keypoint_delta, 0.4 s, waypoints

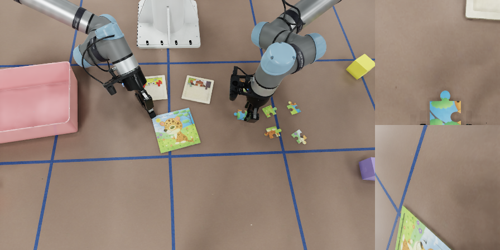R -95 798 401, 41 71 -58, -41 71 58, 0. L 253 789 411, 0 100 0, 13 0 99, 51. Camera 815, 4 91 41, 100 -4 0

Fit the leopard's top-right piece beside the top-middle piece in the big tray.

R500500500498503503501497498 L491513502501501505500501496
